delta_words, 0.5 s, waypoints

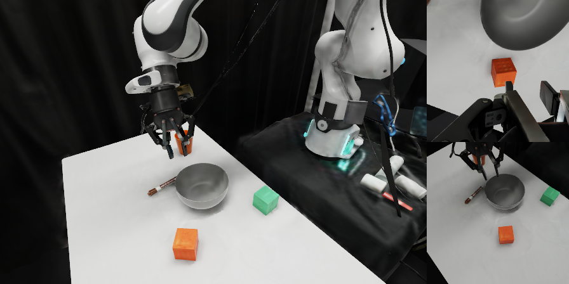R -102 351 465, 21 85 -48, 97 -24 1, 34. Camera 554, -1 56 83, 100 2 0

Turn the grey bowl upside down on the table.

R left 25 down 54 away 6 tipnear 16 ccw 21 close 3
